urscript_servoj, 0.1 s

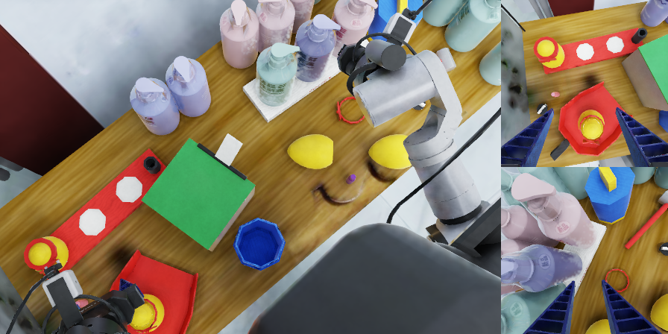R joints 0 -11 -18 -121 -1 87 -31, 323 -428 185, 40 -37 -84, -90 -35 -27, 38. L joints 4 22 -6 -137 18 91 81, 324 213 218, 50 -11 -86, -21 -98 0, 84. Camera 173 -1 1135, 15 -14 -98, -68 -73 0
servoj([-0.0032, -0.1932, -0.3147, -2.1146, -0.0214, 1.5125, -0.5419]) # right
rq_move(162) # right
servoj([0.0612, 0.3918, -0.1124, -2.3998, 0.3066, 1.5816, 1.4050]) # left
rq_move(47) # left

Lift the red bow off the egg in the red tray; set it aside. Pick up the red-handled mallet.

servoj([-0.0259, -0.2518, -0.3304, -1.9909, -0.0418, 1.5142, -0.3782]) # right
rq_move(178) # right
servoj([0.0755, 0.4255, -0.1518, -2.3755, 0.3143, 1.5870, 1.3886]) # left
rq_move(62) # left
